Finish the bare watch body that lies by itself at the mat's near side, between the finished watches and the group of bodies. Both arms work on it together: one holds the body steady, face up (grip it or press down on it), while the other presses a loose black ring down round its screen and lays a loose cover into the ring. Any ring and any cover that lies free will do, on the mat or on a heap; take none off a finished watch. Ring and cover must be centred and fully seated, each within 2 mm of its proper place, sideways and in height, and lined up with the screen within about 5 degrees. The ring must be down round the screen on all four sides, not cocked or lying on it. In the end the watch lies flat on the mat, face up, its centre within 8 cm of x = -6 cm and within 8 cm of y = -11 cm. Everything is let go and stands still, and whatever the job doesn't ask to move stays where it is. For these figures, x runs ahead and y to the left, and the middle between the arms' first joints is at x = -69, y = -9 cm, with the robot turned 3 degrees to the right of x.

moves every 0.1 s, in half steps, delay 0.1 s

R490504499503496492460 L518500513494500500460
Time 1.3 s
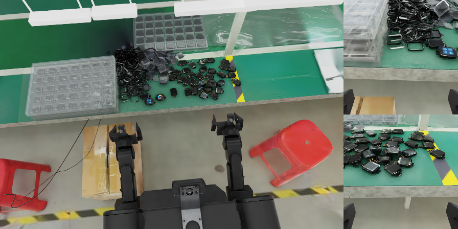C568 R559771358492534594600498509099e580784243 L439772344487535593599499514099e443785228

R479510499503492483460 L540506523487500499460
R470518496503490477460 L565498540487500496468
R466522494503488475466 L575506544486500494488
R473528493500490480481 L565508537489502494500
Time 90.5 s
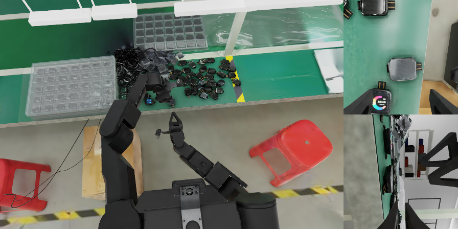C568 R496785366483501599503400501008e571779277 L491775383531595507519501402059e437715318

R499502490
R499502490
R500502492
R499502493
hold
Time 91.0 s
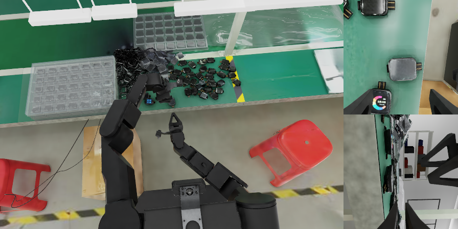C568 R496786365482500598502400501008e571779277 L491775383531595507519501402059e437715318

hold
hold
hold
hold
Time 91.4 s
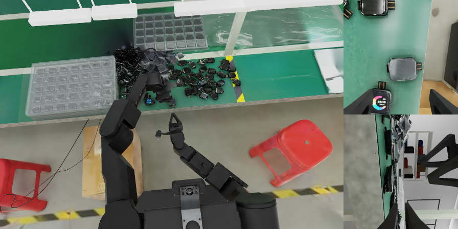C568 R496786365482500598502400501008e571779277 L491775383531595507519501402059e437715318

hold
hold
hold
hold
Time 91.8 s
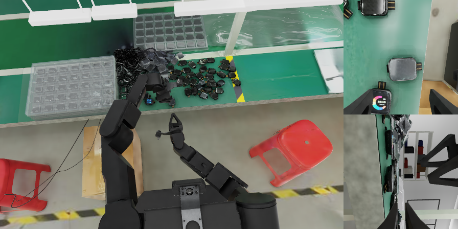C568 R496786365482500598502400501008e571779277 L491775383531595507519501402059e437715318

hold
hold
hold
hold
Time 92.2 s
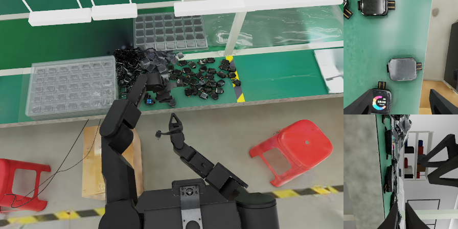C568 R496786365482500598502400501008e571779277 L491775383531595507519501402059e437715318

done
